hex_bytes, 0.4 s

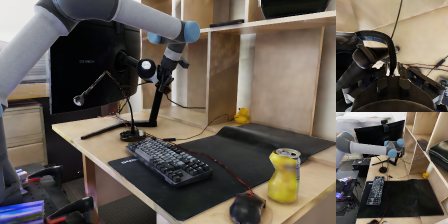R -40 124 1232, -37 88 31, 43 46 -78, 30. Camera 344, 0 20 98, 100 1 0

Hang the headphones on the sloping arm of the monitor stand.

7F981D7287FF8077FEA4E
